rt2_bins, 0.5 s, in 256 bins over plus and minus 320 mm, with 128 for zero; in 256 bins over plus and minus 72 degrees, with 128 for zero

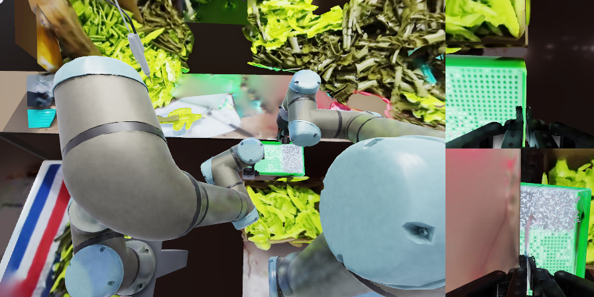R 483 -181 30, 0 0 -100, -100 -3 0, 5. L 433 -63 -60, 35 -4 -94, -2 100 -5, 5. Camera 70 -2 763, 43 5 -90, 7 -100 -3

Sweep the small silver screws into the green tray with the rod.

0 134 128 135 128 128 128 255 128 128 128 128 128 128 255
